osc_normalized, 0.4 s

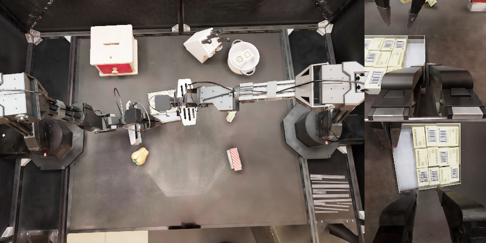R 105 21 53, 16 35 -92, 98 8 20, 27. L 53 95 27, 10 -90 -43, -99 -11 1, 1. Camera -146 15 917, 22 -1 -98, -4 -100 0

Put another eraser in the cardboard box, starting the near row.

[0.042, -0.279, -0.011, -0.017, 0.080, -0.248, 0.13, 0.000, 0.000, 0.000, 0.000, 0.000, 0.000, 1.00]
